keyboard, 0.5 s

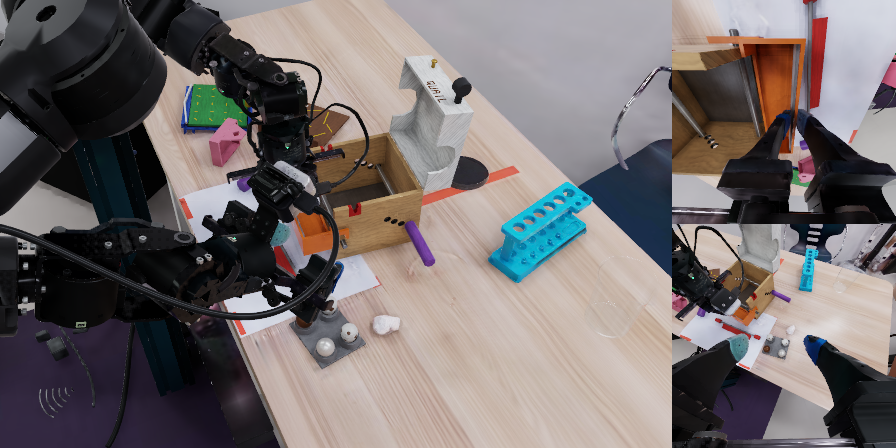R -27 552 479, 53 58 62, 76 1 -65, 69. L -66 710 701, 3 100 -2, -95 2 -30, 6. Camera 771, 0 73 69, 100 0 0

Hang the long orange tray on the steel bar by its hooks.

L> d3 f11 w1 x6
